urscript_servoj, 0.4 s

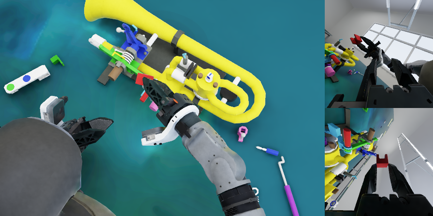R joints -41 -64 36 -18 -56 -19 -4, 306 -22 211, 49 86 -12, -44 37 82, 23. L joints -8 53 -54 -22 -86 -32 -46, 192 27 200, 42 -75 52, -79 -2 61, 32. Camera 6 -175 949, 33 14 -93, 40 -92 0
servoj([-0.7103, -1.1091, 0.6196, -0.3139, -0.9750, -0.3391, -0.0660]) # right
rq_move(183) # right
servoj([-0.1327, 0.9244, -0.9495, -0.3830, -1.4930, -0.5608, -0.7990]) # left
rq_move(155) # left

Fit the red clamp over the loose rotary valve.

servoj([-1.0206, -1.0755, 0.7269, -0.1416, -0.7624, -0.4986, 0.3665]) # right
rq_move(234) # right
servoj([-0.1310, 0.9256, -0.9491, -0.3848, -1.4930, -0.5608, -0.7998]) # left
rq_move(157) # left
